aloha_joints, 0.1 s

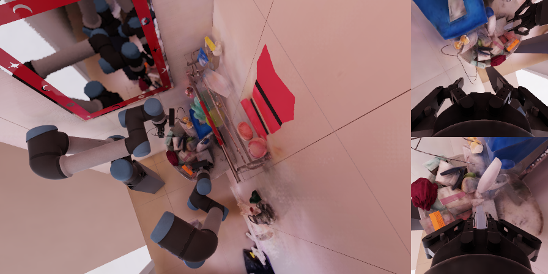R joints -163 -77 144 -188 -71 -40, 372 37 81, 37 46 -81, 87 -49 12, 23. L joints -205 -116 116 -88 -90 17, 326 300 313, -2 1 -100, -67 -74 0, 85. Camera 214 -149 1527, 19 20 -96, 72 -69 0
[-3.577, -2.031, 2.029, -1.544, -1.569, 0.298, 1.00, -2.840, -1.336, 2.510, -3.287, -1.236, -0.702, 0.28]

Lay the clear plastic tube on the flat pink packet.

[-3.577, -2.031, 2.029, -1.544, -1.569, 0.298, 1.00, -2.823, -1.463, 2.505, -3.104, -1.270, -0.683, 0.00]
